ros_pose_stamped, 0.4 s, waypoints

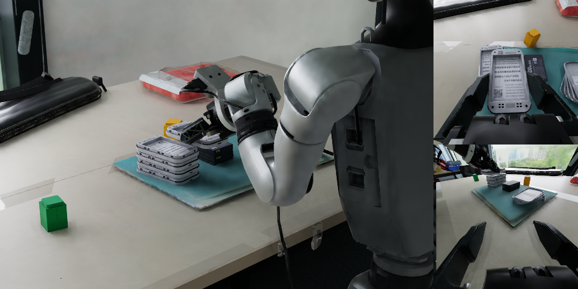R 217 -174 34, 58 78 -23, 79 -61 -5, 82. L 338 72 81, 81 9 -58, 11 -99 -1, 60. Camera -626 849 550, 71 -60 -37, -65 -76 0
right_pose: {position: {x: 0.2171, y: -0.1740, z: 0.0344}, orientation: {x: -0.709, y: -0.334, z: -0.548, w: 0.292}}
right_gripper: {position: 0.0818}
left_pose: {position: {x: 0.3385, y: 0.0722, z: 0.0810}, orientation: {x: -0.888, y: -0.045, z: -0.456, w: 0.030}}
left_gripper: {position: 0.0598}

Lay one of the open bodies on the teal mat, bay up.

left_pose: {position: {x: 0.3026, y: 0.0249, z: 0.0766}, orientation: {x: -0.890, y: -0.013, z: -0.456, w: 0.015}}
left_gripper: {position: 0.0486}
